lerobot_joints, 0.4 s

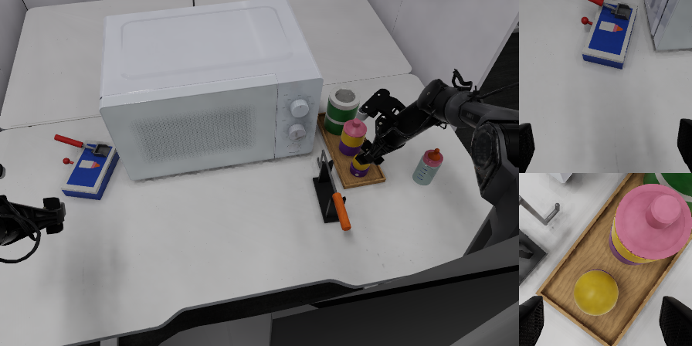R joints -14 100 -63 28 41 -69, 386 -328 98, 34 23 -91, 59 -81 2, 80. L joints 20 59 -39 -26 40 41, 269 349 220, 66 -4 -75, -6 -100 0, 99. Camera -142 37 796, 58 -12 -80, -19 -98 0
{"right_j1.pos": -14.1, "right_j2.pos": 100.2, "right_j3.pos": -62.6, "right_j4.pos": 27.7, "right_j5.pos": 40.7, "right_j6.pos": -68.8, "right_grip.pos": 80, "left_j1.pos": 20.1, "left_j2.pos": 58.8, "left_j3.pos": -39.1, "left_j4.pos": -25.8, "left_j5.pos": 40.2, "left_j6.pos": 40.8, "left_grip.pos": 100}

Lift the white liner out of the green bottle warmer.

{"right_j1.pos": -8.9, "right_j2.pos": 102.9, "right_j3.pos": -79.3, "right_j4.pos": 18.2, "right_j5.pos": 41.8, "right_j6.pos": -35.7, "right_grip.pos": 100, "left_j1.pos": 20.1, "left_j2.pos": 58.8, "left_j3.pos": -39.1, "left_j4.pos": -25.8, "left_j5.pos": 40.2, "left_j6.pos": 40.8, "left_grip.pos": 100}
